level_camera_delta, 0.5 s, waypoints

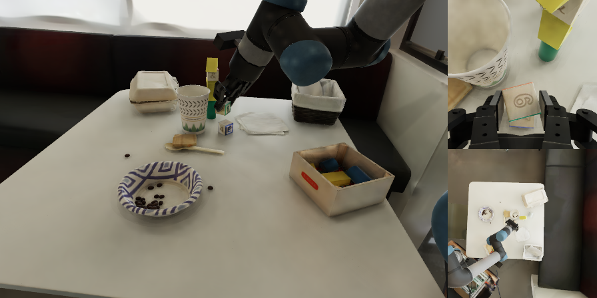R 11 269 667, -36 87 34, 68 0 73, 33. Camera 355, 2 52 85, 100 -3 0

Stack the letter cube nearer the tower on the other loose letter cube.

R503504498500509500467
